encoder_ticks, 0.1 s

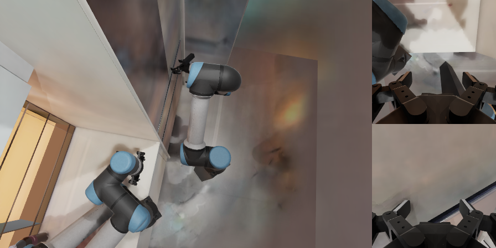R joints -223 -43 113 -198 -37 327, 679 -429 849, 82 33 -47, 27 -94 -19, 85. L joints -257 -136 125 -79 -90 -120, 172 104 1100, 0 0 -100, 68 -73 0, 85. Camera -15 -25 2083, 24 -17 -96, -58 -81 0
-490,1557,3329,-207,1627,5771,85,-875,504,3471,1146,1024,683,85

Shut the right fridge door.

-492,1552,3333,-205,1628,5769,85,-875,504,3471,1146,1024,683,85
